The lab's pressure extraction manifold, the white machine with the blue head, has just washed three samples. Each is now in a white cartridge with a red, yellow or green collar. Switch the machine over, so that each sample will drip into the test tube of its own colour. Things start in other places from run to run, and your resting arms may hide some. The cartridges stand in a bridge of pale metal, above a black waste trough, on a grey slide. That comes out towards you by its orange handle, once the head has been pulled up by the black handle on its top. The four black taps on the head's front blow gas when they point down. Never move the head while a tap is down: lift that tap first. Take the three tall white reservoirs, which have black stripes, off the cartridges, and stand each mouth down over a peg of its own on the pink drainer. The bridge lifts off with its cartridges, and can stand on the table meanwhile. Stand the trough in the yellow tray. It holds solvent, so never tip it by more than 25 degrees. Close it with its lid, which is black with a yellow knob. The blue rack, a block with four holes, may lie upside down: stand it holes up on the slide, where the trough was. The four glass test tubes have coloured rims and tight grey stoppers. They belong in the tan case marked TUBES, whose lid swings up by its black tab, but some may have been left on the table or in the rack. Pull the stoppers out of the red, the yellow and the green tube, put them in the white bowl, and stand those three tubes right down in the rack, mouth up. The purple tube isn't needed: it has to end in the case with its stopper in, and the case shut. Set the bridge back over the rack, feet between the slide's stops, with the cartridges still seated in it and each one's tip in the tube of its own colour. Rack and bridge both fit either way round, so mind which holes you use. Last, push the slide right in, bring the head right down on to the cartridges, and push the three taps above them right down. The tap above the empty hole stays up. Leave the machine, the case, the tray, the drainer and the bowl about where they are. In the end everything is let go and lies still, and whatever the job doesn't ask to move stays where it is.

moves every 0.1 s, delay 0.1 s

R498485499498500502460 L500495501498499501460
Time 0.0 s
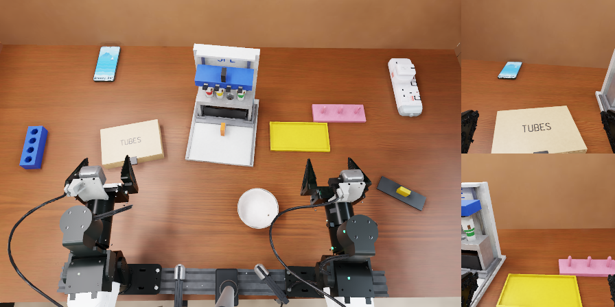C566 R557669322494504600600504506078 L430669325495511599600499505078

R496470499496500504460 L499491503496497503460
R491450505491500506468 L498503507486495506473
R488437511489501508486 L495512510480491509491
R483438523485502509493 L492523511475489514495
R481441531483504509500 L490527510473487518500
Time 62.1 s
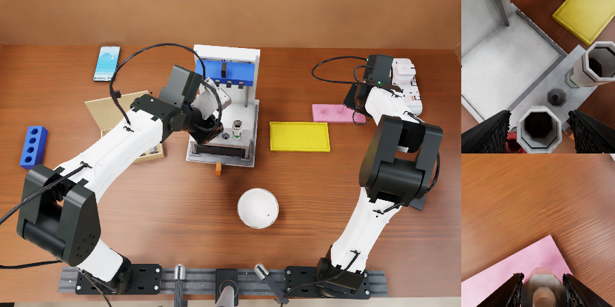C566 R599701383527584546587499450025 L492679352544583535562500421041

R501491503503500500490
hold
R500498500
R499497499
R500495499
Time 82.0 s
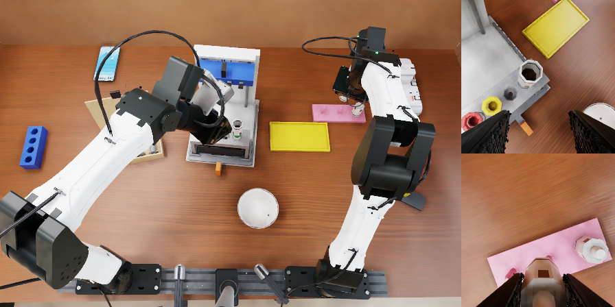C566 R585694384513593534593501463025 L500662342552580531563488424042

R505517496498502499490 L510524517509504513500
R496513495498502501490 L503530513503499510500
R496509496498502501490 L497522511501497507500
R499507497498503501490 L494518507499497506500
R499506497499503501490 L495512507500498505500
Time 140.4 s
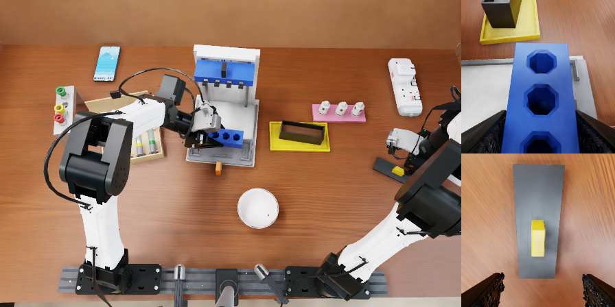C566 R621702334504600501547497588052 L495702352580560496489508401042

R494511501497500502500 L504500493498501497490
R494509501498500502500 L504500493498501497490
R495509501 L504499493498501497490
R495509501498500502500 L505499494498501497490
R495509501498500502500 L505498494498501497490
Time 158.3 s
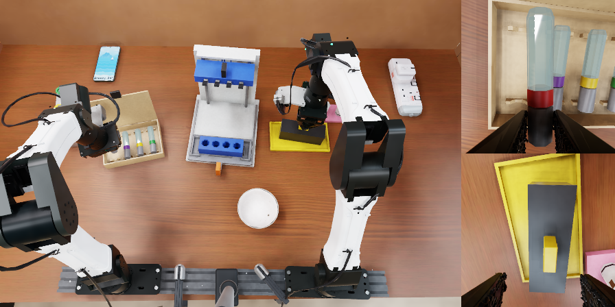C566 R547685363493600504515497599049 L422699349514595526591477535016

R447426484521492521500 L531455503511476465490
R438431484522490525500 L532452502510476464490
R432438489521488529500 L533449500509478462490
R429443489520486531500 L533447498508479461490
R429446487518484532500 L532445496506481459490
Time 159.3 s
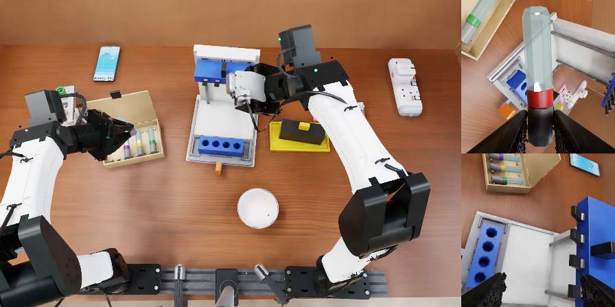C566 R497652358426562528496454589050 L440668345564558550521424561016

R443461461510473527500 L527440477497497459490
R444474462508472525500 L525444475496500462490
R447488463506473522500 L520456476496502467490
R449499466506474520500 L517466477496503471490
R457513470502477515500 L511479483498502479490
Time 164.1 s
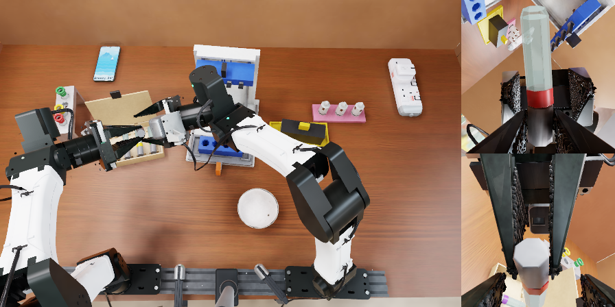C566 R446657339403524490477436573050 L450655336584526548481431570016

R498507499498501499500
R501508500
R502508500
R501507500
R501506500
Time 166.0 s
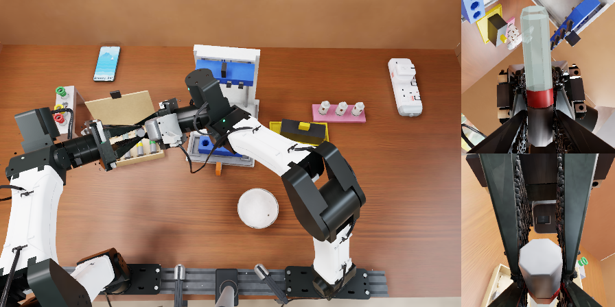C566 R445659338404525491477437574016 L450654336584525548481431570016

R500499501500500500484
R500499501500500500484
R501507505499503498490 L502486499499503494490
R502514509499505497490 L504473498497505489490
R503516516500505495490 L506466497498508487490
R505520523501505492490 L509462496501511486490
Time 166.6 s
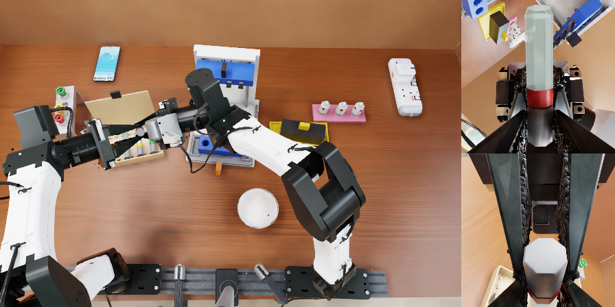C566 R445662339404528492476440576016 L451649335587522544478438575016

R506524525502504490490 L504469500511512489490
R507511530508503493490 L498484503516510492490
R505494525511499496490 L502496501516507504490
R502487517512495498490 L507500497516504515490
R502479510511498501490 L508503495505501513490
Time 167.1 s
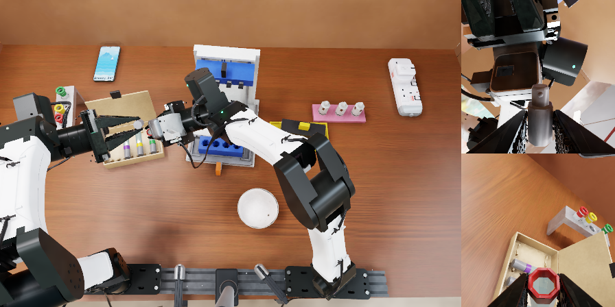C566 R448672345409542492469447579016 L452643334592514537482431570016

R503473506510502504490 L508507495493498508490
R502479507508500504490 L497504504492498501490
R501484507506496503490 L490499510493499496490
R500493502504497501490 L493509508493501498490
R497500499502499500490 L498520505494501501490
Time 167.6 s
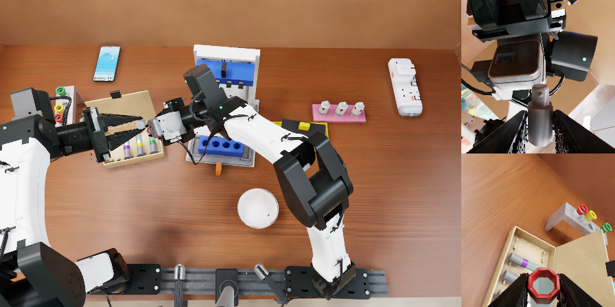C566 R448672346410543493467443576016 L453641335592518535485434573016

R497501498 L501519500495501501490
L501516499495500501490
L500515499495500501490
L500515499495500501490
L500514499495500501490
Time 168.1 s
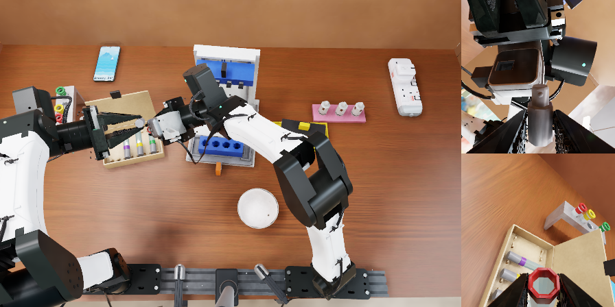C566 R447672346410543494467443575016 L453642335592518535485434574016

L500514499495500501490
L500514499495500501490
L500514499495500501490
L500514499495500501490
L500513499495500500490
L500510500496500500490
L501506500
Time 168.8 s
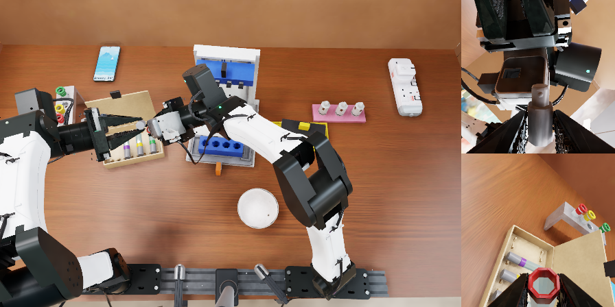C566 R447672346410543494467443575016 L453645335592520535486436575016

L501503499
L501503499
L501502499
L501502499
L501502499
L501502500
L501502500
L501502499
L501502499
L501502499
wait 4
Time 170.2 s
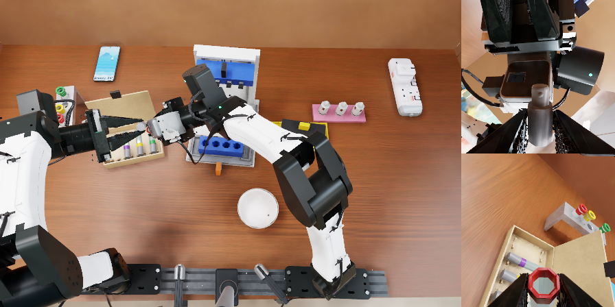C566 R447672346410543494467443575016 L453646335592521534486436576016

hold
R513484504503499502490 L495495501502499501490
R526468507505499504490 L489490502505499503490
R542456509505502504490 L499498501509506509490
R556443513506506505490 L510505501515513515490
R564433510507509505490 L523523497517520521490
R567434506507510504490 L531535495516524525490
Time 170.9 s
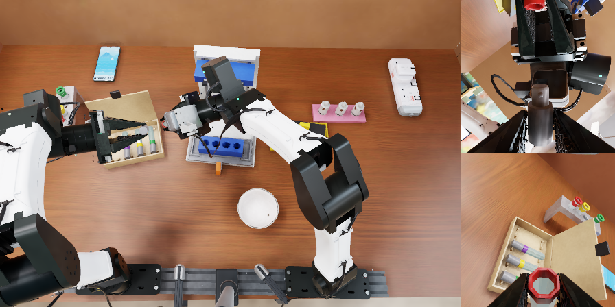C566 R465661349410543499472443578016 L459651332593530521505433574016

R569442507506512503490 L531541494517526526490
R570449510505513502490 L529544493516526526490
R571448516506515502490 L527544492517526526490
R571444520509516503490 L526543493519526525490
R571448524510518503490 L525541493520526524490
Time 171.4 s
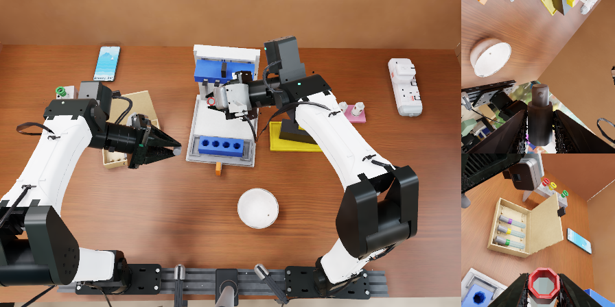C566 R495647355411542519490443582016 L475666327583555496550427547016

R570451525510519502490 L524540493520526523490
R564471533506519501490 L523538493521526523490
R558489542503519499490 L522536495522527522490
R546498540502516499490 L521534495523527521490
R537502538502514499490 L521533496523527520490
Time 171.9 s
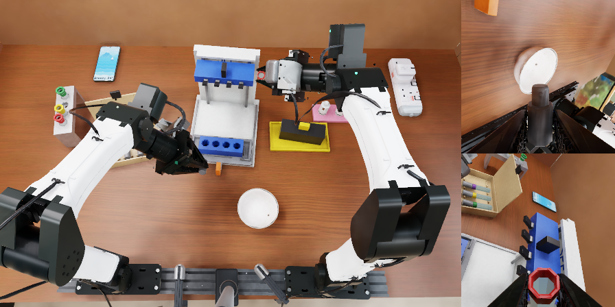C566 R517643367417541539508441580016 L487678321565574485576435507016

R529498529503512499490 L522531496525527519490
R525490523504510499490 L522530496525527518490
R512497511500506499490 L522527496526527517490
R502507502497503499490 L523525496526527516490
R500506500497502499490 L524523495527527515490
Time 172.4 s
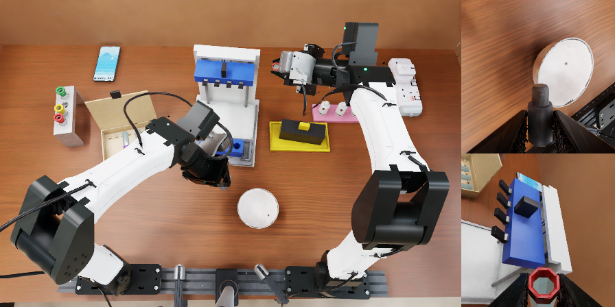C566 R524647373420541544514441580016 L502690313543590490578458453016

R502504500498502499490 L525521494528527514490
R502501501 L526518493528526513490
R502500501 L526516492529526512490
R502501501 L524519492528523510490
R502500501 L522522493526521510490
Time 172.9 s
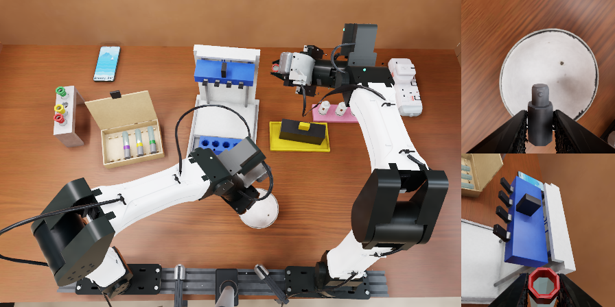C566 R524647373420541544514442580016 L516697303533594506555486417016

R502500501 L511530500519513508490
R502500501 L503535506512506506490
R502500501 L496531509508502504490
R502500501 L495523509505500503490
R502500501 L498510509504498501490
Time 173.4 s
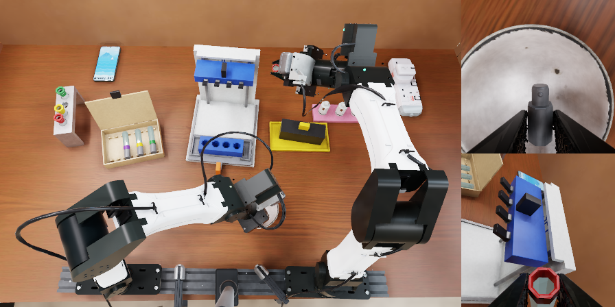C566 R524647373421542545514442580016 L517710301529595513547498412016

L500503509503496500490
L501500508503496500490
L501499508503497500490
R500498500 L501499508503497500490
R500497500 L501499507503498499490
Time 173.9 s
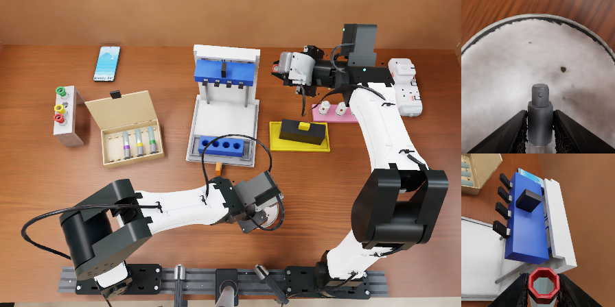C566 R524648373422543545515443581016 L517711302528595513548498412016

R500497500 L501499507503498499490
R500497500 L501499507502498499490
R500497500 L501498507502498499490
R500497500 L502498507502498499490
R500497500 L502498507502498499490
R500497500 L502498507503498499490
R500497500 L502498507502498499490
R500497500 L502498507502498499490
R500497500 L502498507503498499490
R500497500 L502498507502498499490
R500497500 L502498507502498499490
R500497500 L502498507502498499490
R500497500 L502498507503498499490
R500497500 L502498507503498499490
R500497500 L501498507502498500490
R500498500 L501499506
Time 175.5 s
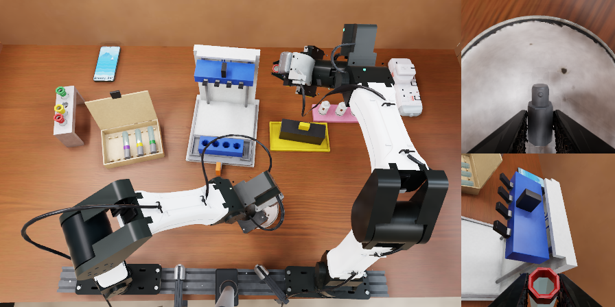C566 R524648373422543545515443581016 L517711302529595514548498412016

L501499506
L501498506
L501498506502498500490
L501498506502498499490
L501498506502498500490
L501498506502498500514
L501498506502498500513
L501497507502498499511
L501498506
L502498505
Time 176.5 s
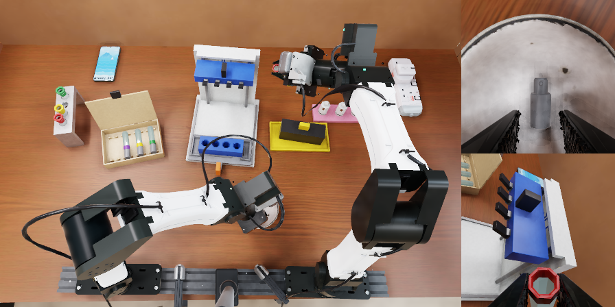C566 R524648373422543545515443581016 L517711302529595514548499412027

L502498505
L507475508503499497500
L512453510505499494500
L505437523506494492500
L499426536507489490500
L479431549507481492500
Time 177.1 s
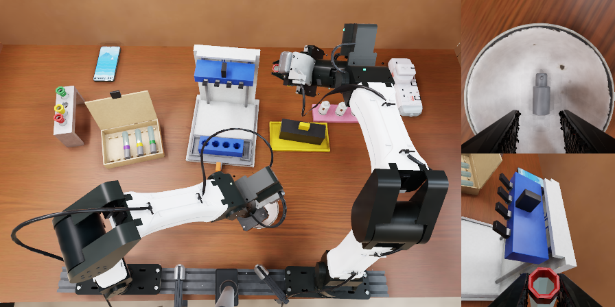C566 R524648373422543545515443581016 L516700305528595515551499414027

L466440556506477494500
L453451557505473496500
L447457558505471496500
R493493489500503500490 L437472550504470497500
R485488479499505500490 L430484543503469499500
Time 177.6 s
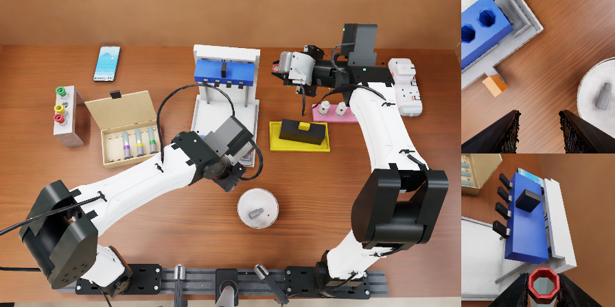C566 R524647374422542546515442580016 L497687327521594525578499438027

R474501464491511501490 L426489536502469500500
R468519457483518503490 L423494530501469500500
R466543463475524506490 L422497526503468499500
R468556473471530508490 L421498524504468499500
R467572489469533511490 L423504518505468499500
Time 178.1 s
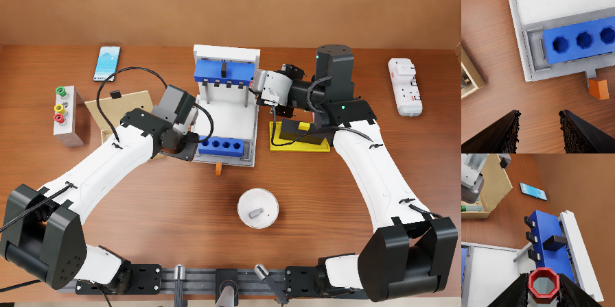C566 R507647357425540552528449581016 L466687342508595531597499477027

R465582500469535513490 L424510514504469500500
R464583506470534515490 L432523504501473501500
R463586509471533516490 L439532501499476501500
R470580505475530516490 L454535500499482501500
R477573500478528516490 L465535500498486501500
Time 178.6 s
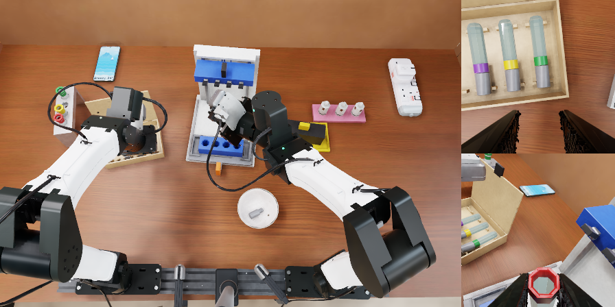C566 R485670356430536562559478578016 L439698348497594533599498513027

R489565497482524512490 L479527501499492501500
R497560497484520508490 L487520503500496501500
R506552499488515503490 L495510503
R510546500491511500490 L500505501500500501500
R511535500493508498490
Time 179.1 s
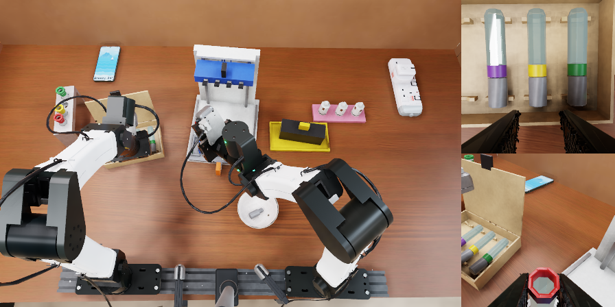C566 R478684355436533569573497569016 L435706348495595532598499519027

R510529498494506497490
R509524497496505497490
R509524497496505496490
R509525497496504496490
R509525497495504495490
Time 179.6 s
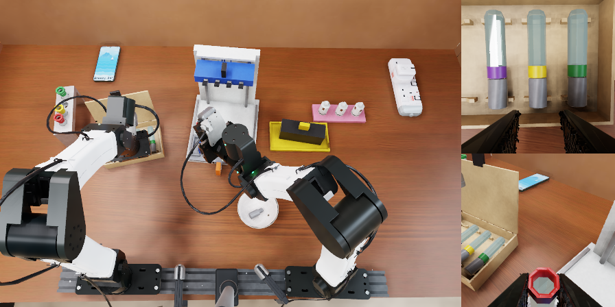C566 R479685356437533570574499567016 L435706349495594532598499519027

R509525497495504495490
R509525497495504496490
R509525497495504496490
R509525497495504495490
R509525497496504495490
R509525497496504495490
R509525497496504495490
R509525497496504495490
R509525497495504495490
R509525496495504496490
R509525497496504496490
R509525497496504495490
R509525497496504495490
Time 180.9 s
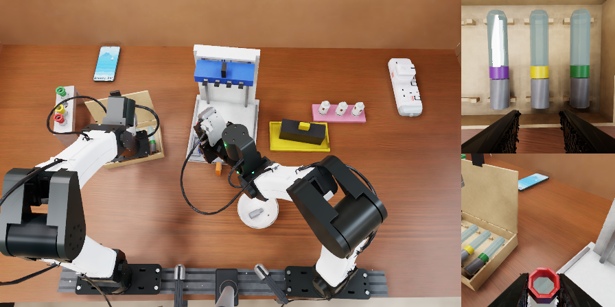C566 R479685356437533570574499567016 L435706349494594532598499519027

R509525497496504495490
R509525497495504495490
R508525497495504495490
R508524496496504495490
R508524497496504495490
R508524497496504495490
R509524497495504495490
R509524497495503495490
R512537496493505493490 L500507503
R514549495490506490490 L499514506500499500500
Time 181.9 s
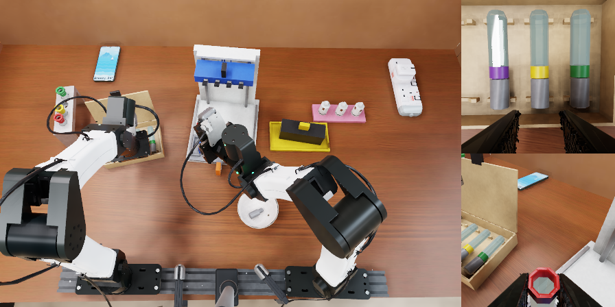C566 R479686356437533570574499567016 L435706349494594533598499519027

R511539496492505492490 L497520505
R507522496496503496490 L495521504
R506512497498502498490 L494518504
R506513497498502498490 L494515504
R506513497498502498490 L497509502
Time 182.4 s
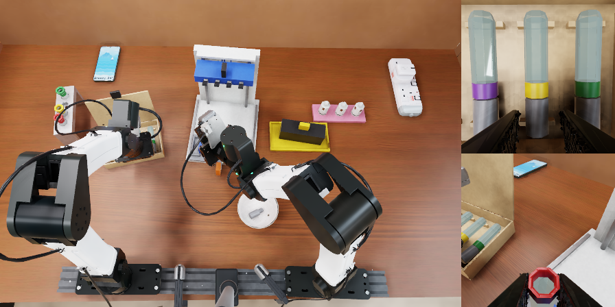C566 R480691356439538570575499566016 L435714352494594533598499519027

R507513497498503497490 L500504500
R507514497498503497490
R507514497498503497490
R507514497498503498490 L498501499
R506514496498502498490 L498501499
R507515496497502497490 L498500499
R507517496497502497490
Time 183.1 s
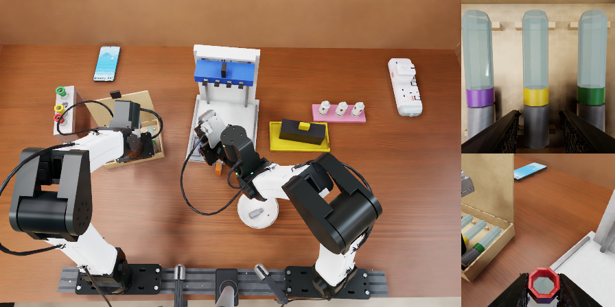C566 R479690356439537570575499566016 L435715352494594533598499519027

R507516496497503497490
R507516496497503497490
R507516496497503497490
R507516496497503497490
R507516496497502497490
R506515497497502497490
R506514497498502497490
R506514497498502497490
R506514497498502497490
R506514497497502497490
R506513498497502497490
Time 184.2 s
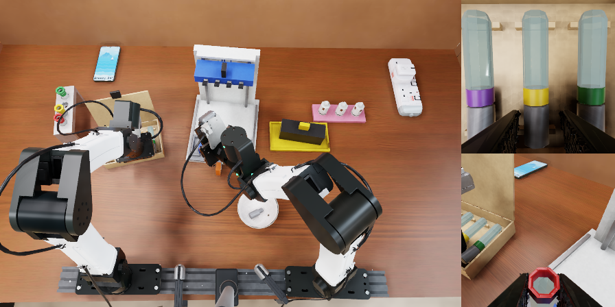C566 R480691355439538570575499566016 L435715352494594533598499519028

R505511498498502498490
R505511499498502498490
R505511499498502498490
R504510499498502498490
R504510499498502498490
R504510499498502498490
R504510499498502498490
R504510499498502498490
R504510499498502498490
R503508499
R502506499
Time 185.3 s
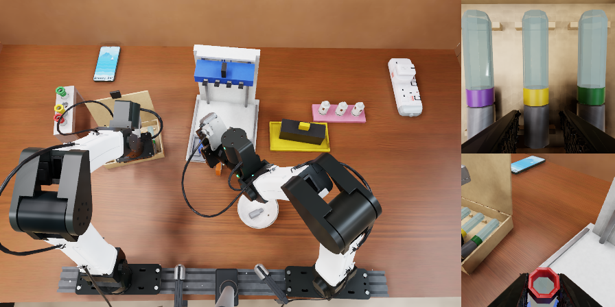C566 R481693355441539570576499565016 L435715352494594533598499519028

R501505499
R501504499
R503510499499500496490
R504516498498501494490
R502510499499500496490
R499501500500499500490
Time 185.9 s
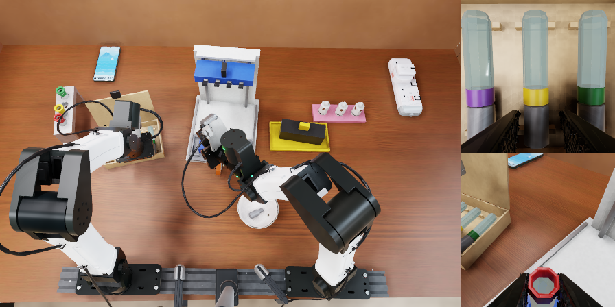C566 R481695354442542570577499564016 L435715352494594533598499519028

R499497500
R499497500
R499497500
R499497500
R499497500
R499497500
R499497501
R500497501
R500497501
R500497501
R499497500
R499497500
R499497500
R500498501
R500497501
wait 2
